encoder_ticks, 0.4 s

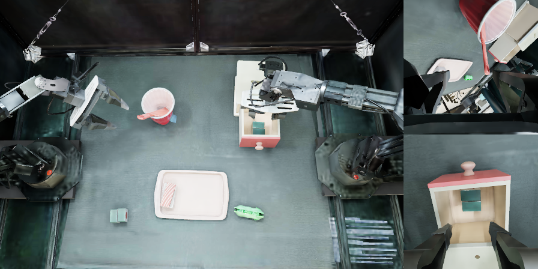R joints -25 -9 29 -2 68 74, 125 -195 138, 5 -1 -100, 13 99 0, 46. L joints 55 -33 55 -52 54 -41, 110 216 182, -9 -73 -68, 57 -59 57, 62. Camera -234 -24 1031, 32 1 -95, -1 -100 -1
1763,1948,2375,2026,2822,2890,46,2676,1677,2671,1456,2663,1578,62

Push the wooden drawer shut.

2134,1997,2436,1759,2838,3382,45,2480,1655,2619,1649,2749,1606,63
